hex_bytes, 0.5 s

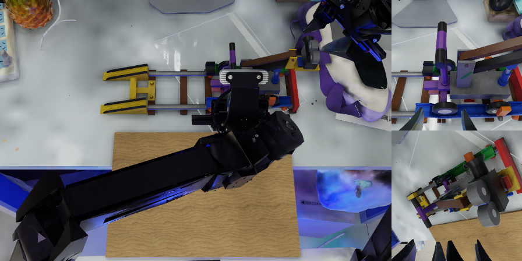R 220 621 428, -44 86 25, 75 50 -43, 44. L 85 708 357, -1 48 87, 100 0 1, 30. Camera 855, 1 93 37, 100 -1 0

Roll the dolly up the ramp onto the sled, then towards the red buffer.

done
